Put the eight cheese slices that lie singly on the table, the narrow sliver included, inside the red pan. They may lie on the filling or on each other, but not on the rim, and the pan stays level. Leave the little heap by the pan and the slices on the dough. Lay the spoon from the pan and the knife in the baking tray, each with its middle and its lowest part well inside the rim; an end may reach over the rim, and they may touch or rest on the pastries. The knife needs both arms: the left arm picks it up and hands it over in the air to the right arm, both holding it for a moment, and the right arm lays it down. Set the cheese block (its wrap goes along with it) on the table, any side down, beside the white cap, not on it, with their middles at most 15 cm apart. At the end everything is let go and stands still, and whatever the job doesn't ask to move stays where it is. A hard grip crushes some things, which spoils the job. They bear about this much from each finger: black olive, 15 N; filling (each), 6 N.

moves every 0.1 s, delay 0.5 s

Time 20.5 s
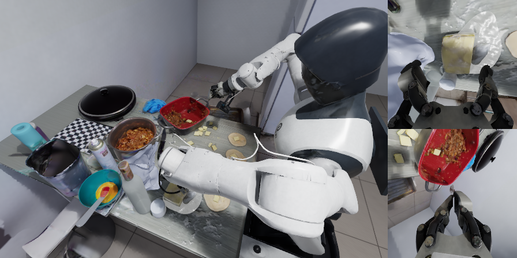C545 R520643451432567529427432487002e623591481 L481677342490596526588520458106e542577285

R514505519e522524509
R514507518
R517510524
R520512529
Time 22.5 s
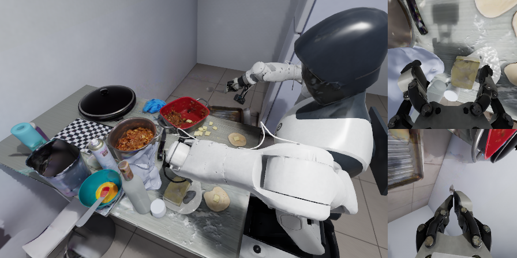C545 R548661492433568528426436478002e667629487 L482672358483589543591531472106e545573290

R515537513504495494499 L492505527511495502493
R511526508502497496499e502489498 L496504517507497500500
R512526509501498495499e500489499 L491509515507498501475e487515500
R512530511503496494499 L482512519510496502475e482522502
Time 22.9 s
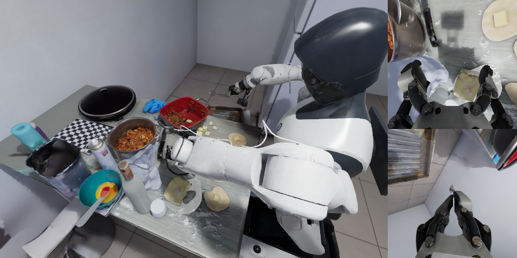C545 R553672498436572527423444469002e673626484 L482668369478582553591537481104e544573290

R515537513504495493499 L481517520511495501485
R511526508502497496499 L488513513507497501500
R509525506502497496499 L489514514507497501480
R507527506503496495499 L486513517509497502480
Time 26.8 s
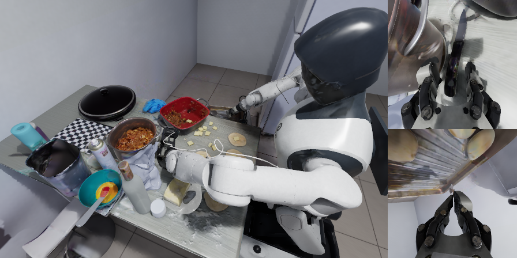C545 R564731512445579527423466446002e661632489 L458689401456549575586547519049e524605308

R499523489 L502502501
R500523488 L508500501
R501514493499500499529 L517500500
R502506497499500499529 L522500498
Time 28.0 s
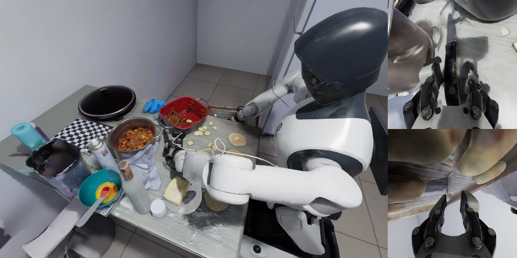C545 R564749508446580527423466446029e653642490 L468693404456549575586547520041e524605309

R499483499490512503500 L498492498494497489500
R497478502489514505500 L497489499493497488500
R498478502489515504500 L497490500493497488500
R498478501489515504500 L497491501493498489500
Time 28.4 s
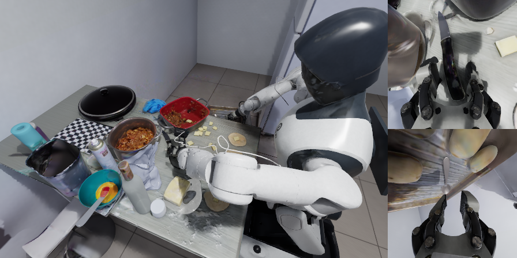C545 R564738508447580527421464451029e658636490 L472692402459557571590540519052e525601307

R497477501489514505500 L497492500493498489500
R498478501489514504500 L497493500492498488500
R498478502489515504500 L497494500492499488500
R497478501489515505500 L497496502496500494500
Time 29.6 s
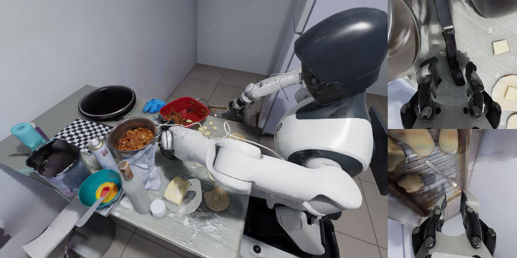C545 R564716507449584518420446526029e666627487 L470689399482584551597508521053e526597314

R501492499495506501500
R498491501497505502500
R499492502498504502500
R499493500497503502500
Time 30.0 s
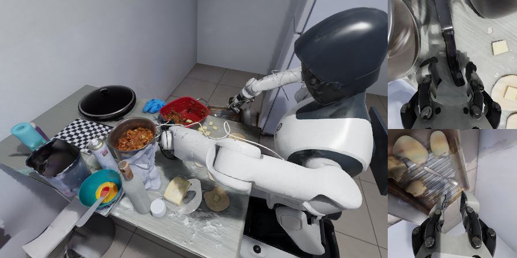C545 R563709508448584516428447545029e668625486 L471689399482584551597507521053e526597314

R499493501497504501500
R499493501497504501500
R498494501498503501500
R499496502
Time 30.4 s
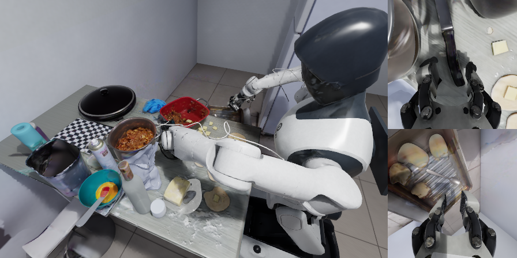C545 R564707507448584515433449555029e668624486 L471689399482584551597507521053e526597314

R499497501
R499498501
R499498501
hold
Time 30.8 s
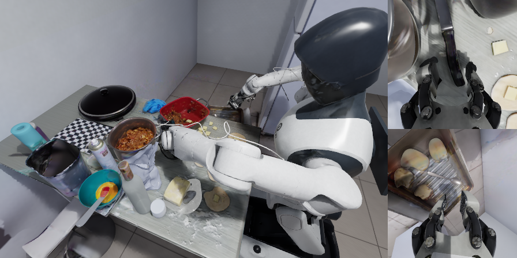C545 R564705507448584514437451560029e669624486 L471689399482584551597507521053e526597314

hold
hold
hold
R500497499497502501500 L498499503503498499500
R500493497494503501500 L497498507506496497500
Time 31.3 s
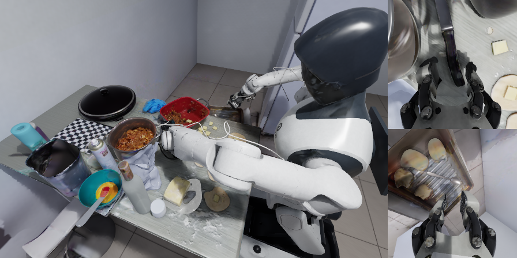C545 R564704507448584514437451561029e669624486 L471689399482584551597507521053e526598314

R499487496490506501506 L496498508509494496500
R498483494486508501506 L495499509510494497500
R498480494485508501508 L495506509506496498494
R498480495485509501505 L496511510501498499494
R498480494485509501507 L497514510500500500494
R498480494484509501505 L497515510
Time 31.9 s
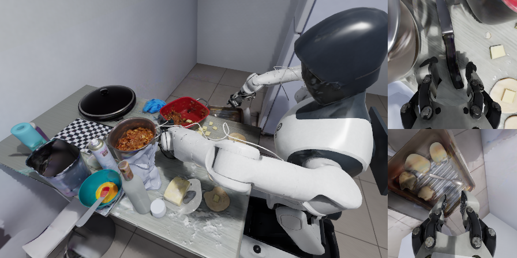C545 R564702506448585510440456566030e670623486 L470688401483581556597504525053e526599314

R498480494484509501507 L498512505500500500494
R498480494485509501505 L500507502500499500495
R498480493485508501507 L499502500500499500460
R498480494484509501505 L500500500500500500460
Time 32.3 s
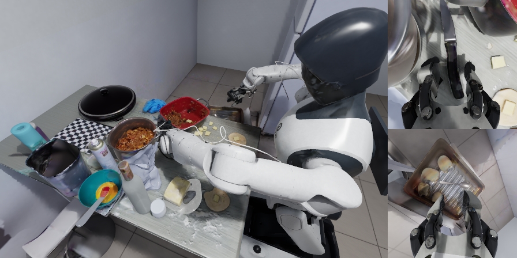C545 R563695502448585497449473582038e670623485 L468691405482578560596500529047e525603315

R498481495484509501507 L500500500500500500471
R499483495486508501505 L500500500501500500471
R500489498492506501500 L500500500501500500471
R499488497491506501505 L500495499
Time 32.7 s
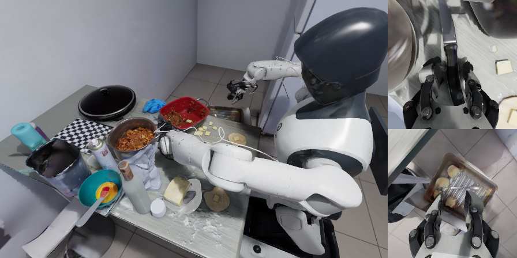C545 R563687498446582483461494592046e670623485 L468694407482578560596500529036e524606318

R499485493486507501505 L500491499
R499486496488506501505 L500486500
R500490498492505500500 L499484501
R500495499496503500500 L499489501
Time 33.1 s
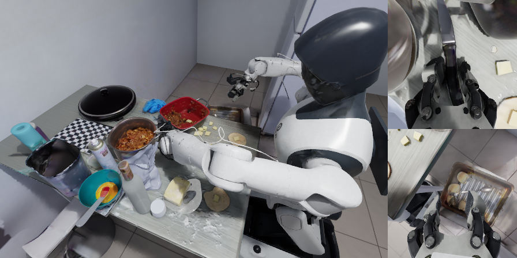C545 R562680495442577472472513595053e671623485 L468694407481578560596500529031e524606318

L499494501
L499497501
L499497501
L499497501
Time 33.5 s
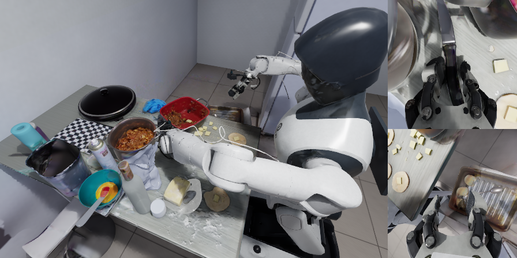C545 R562674493439571465479529594058e671622485 L468692407482578560596500529031e524604317

L499497501
L499498501
hold
hold
hold
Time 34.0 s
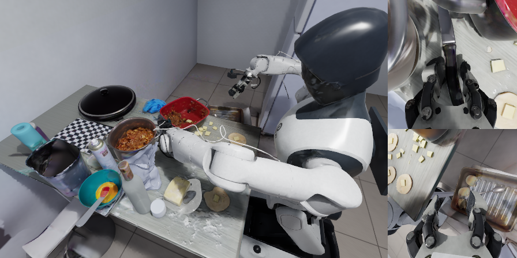C545 R562673493438570464481531593059e672622484 L468690407482578560596500529031e525603316

R498497494497502500500 L505496490
R496493487494503500500 L510493479
R494490481491504500500 L513492470
R493488479490505500500 L515491468
R494488479491505501500 L516490467
R496493487495502501500 L510494480
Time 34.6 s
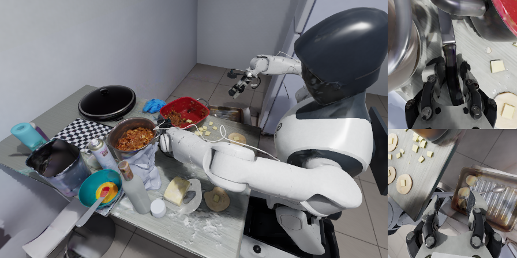C545 R561673493438570464482531593059e672622484 L468689407482577561596500529031e525602315

R497493487494502500500 L511494480
R494490482491504500500 L514492473
R493488478490505501500 L515489467
R496493486494503501500 L510493479
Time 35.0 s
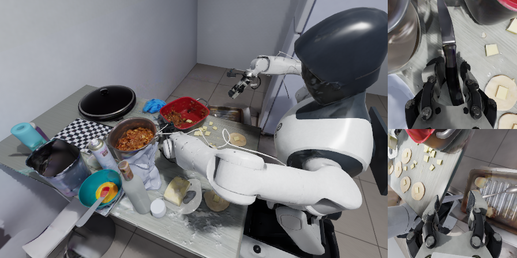C545 R559669485435565460489544589059e672621484 L473685396482577561596500529031e527596305

R496491481492504500500 L509487485503499495490e507500476
R492485473487507500500 L511480484506497491490e508503470
R494489478491504501500 L506483490506497493490
R495490479491504501500 L506482498507498492490
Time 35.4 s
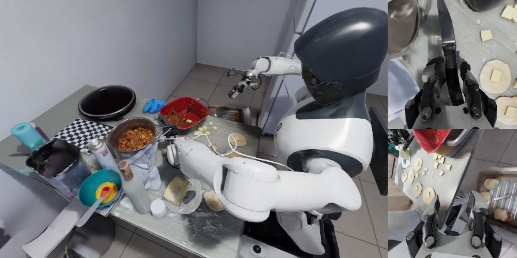C545 R557665479432560457493554584059e673621483 L478682386482577561596500529031e530592294

R492485474486507501500 L507477500509497488490
R495489479491504500500 L501481499507498492490
R495490479491504500500 L503485506507498492490
R491485473487507501500 L509484512509497488490
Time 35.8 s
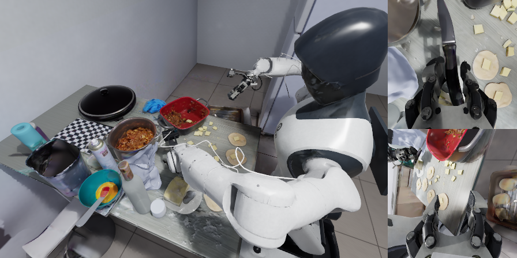C545 R554661471429553454499565576059e675620482 L482676379486575564594491532031e534591284

R495490478491504501500 L506489509506498492490
R495489478491503501500 L508493515506497492490
R492485474487507501500 L513493526509496488490
R495489477491504500500e500495499 L512497520507499491490
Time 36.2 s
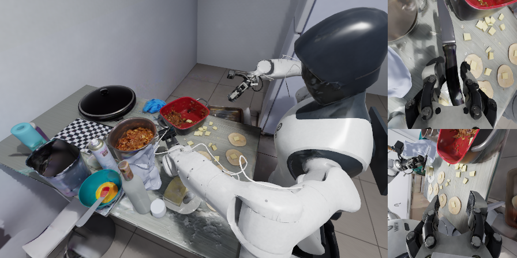C545 R551656463424545453505576565059e676619481 L484668380493569572591475533031e535592280

R495491478491503500500e498496501 L512498521506499491490
R491488476487506500500 L513494528509497488490
R494491477490504500500 L512497522507498491490
R491494479491504501500 L512498521506498491490
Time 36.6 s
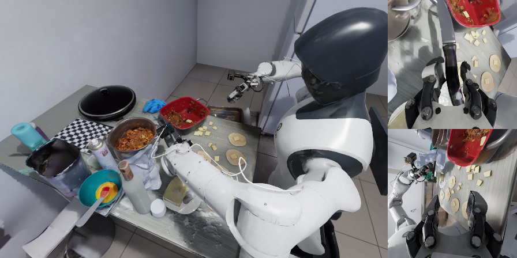C545 R548650454419536453509586551059e677619481 L487662386498560580585458533031e534593280

R484495480488506501500 L515495528508497488490
R489498481491503500500 L513497522506499491490
R491500487493502500500 L513498522507499491490e493513507
R488502491493503501500 L514495528509497488490e491516509
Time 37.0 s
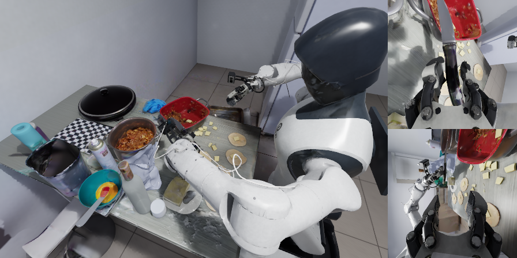C545 R545646445416529455513593536059e676619482 L492659396504550586577443530031e532596283

R491502491495501500500 L513497522507498490490
R497502494 L514497522507499490490
L515494528509497488490
L513497523506499491490
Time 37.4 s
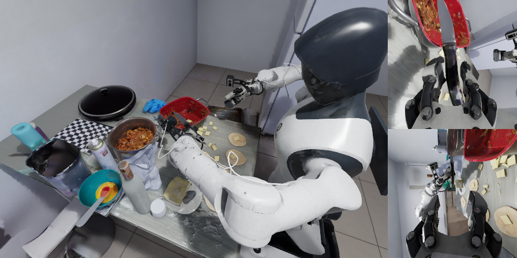C545 R540644439412522458514597522059e672622484 L496657405506540591567431526031e529598287

L514498522506499491490
L514494528509497488490
L514497522507499491490
L514498522507499490490
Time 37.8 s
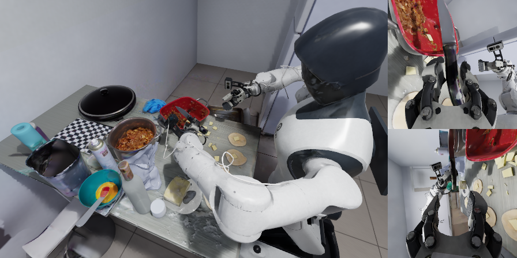C545 R538644437411520458514598517059e669624486 L500654415507528596554418519031e527603290

L512495526509497488490
L514497523507498491490
L512498519505499492490e498501519
L510497517506499492490e499498520
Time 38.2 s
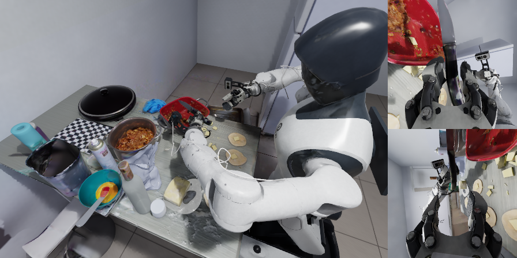C545 R537644437412520458514598517059e669624486 L505651425507516599542410511031e524607296

L510499516504499495490
L507500512503499495490
L506500509503500496490
L505500508503499497490e501497512
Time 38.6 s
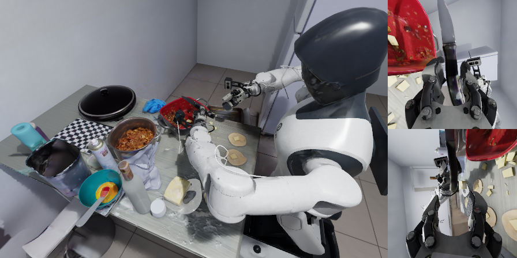C545 R537644437412520458514598517059e669624486 L508648434504504600529404503031e523612302

L504500507502499497490e501493513
L505501506500500498490
L503501505501500498490
L503500505
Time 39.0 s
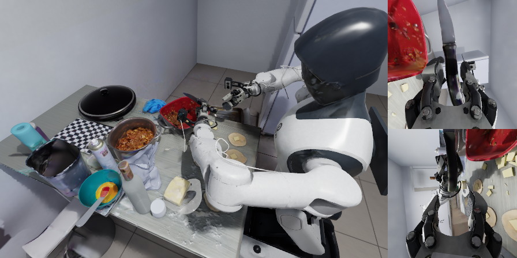C545 R537644437411520458514598517059e669624486 L511647440503497600521402497031e522612308

L503500505501500498490e501497508
L504500505502500498490e501496509
L503502502
L501503500
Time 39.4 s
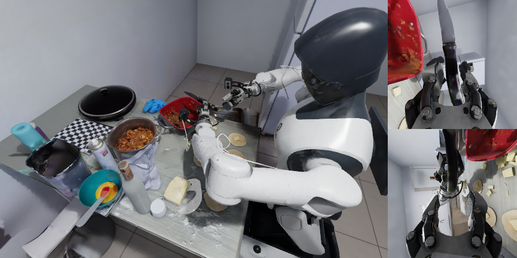C545 R537644437411520458514598517059e669624486 L512646442501494600517402494031e523611312

hold
hold
hold
hold
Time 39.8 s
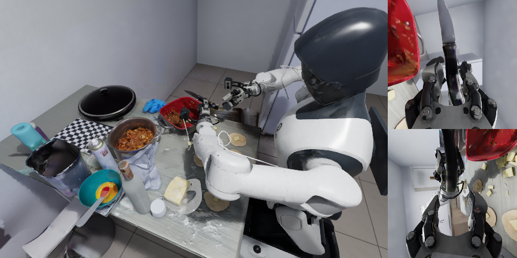C545 R537644437411520458514598517059e668624486 L513645444501492600515401492031e523610314

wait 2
R494500497
R487501494
R484502491500500501495
R484503492500500501495
R487503493
R490502495
R493501496
